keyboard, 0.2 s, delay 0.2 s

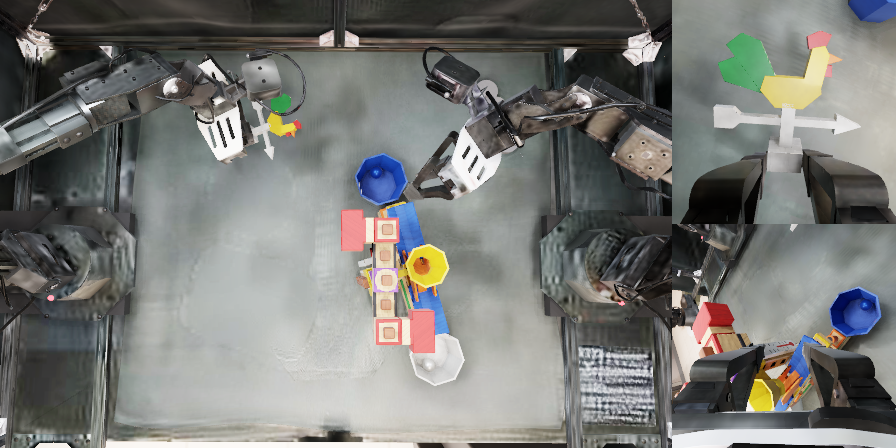R 116 609 115, -63 73 -24, 49 62 60, 37. L -146 741 226, 30 95 -1, 33 -12 -94, 25. Camera 864, 1 100 10, 100 -1 0

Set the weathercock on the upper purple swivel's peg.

R> a23 f9 w20 k7 e8 j1 x1 L> d19 r13 s14 k4 q6 l4 x11
